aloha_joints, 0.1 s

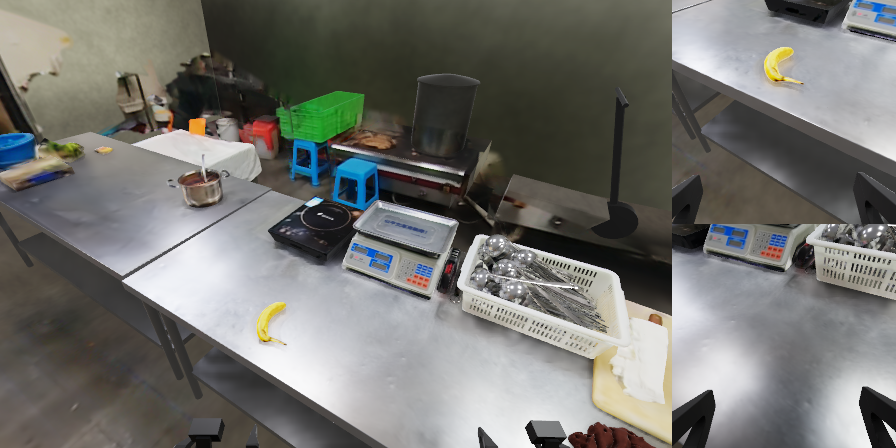R joints 32 -2 -3 126 -5 -26 0, 439 -250 178, 93 -1 -37, -2 -100 -2, 89. L joints -31 4 3 -125 4 26 0, 447 245 174, 93 0 -37, 0 -100 0, 89. Torso joints -222. Base. Head 0 33. Camera 154 58 810, 84 -1 -55, -1 -100 0
[-0.536, 0.064, 0.044, -2.183, 0.075, 0.453, 0.003, 0.99, 0.555, -0.043, -0.059, 2.207, -0.086, -0.462, -0.002, 0.99, -0.222, 0.000, 0.000, 0.000, 0.000, 0.581]

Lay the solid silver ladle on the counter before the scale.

[-0.536, 0.064, 0.044, -2.183, 0.075, 0.453, 0.003, 0.99, 0.555, -0.043, -0.059, 2.207, -0.086, -0.462, -0.002, 0.99, -0.222, 0.009, -0.004, 0.014, 0.000, 0.581]
